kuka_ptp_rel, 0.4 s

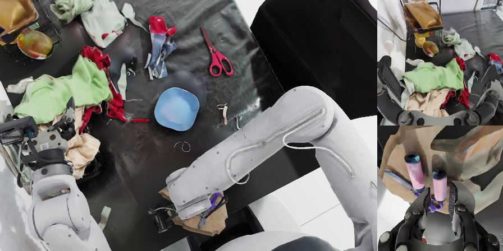R joints -1 -87 -29 -98 0 8 63, 202 40 27, -17 0 -98, 98 -2 -17, 26. L joints 71 -82 -92 -118 74 -5 -52, 557 238 320, 95 -16 -26, -16 -99 1, 121. Camera 302 11 1107, 9 -5 -99, -45 -89 0

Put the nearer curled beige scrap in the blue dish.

R: PTP_REL {A1 4.24, A2 1.80, A3 2.19, A4 -4.19, A5 0.94, A6 -3.15, A7 2.37}
R: GRIP(26.9)
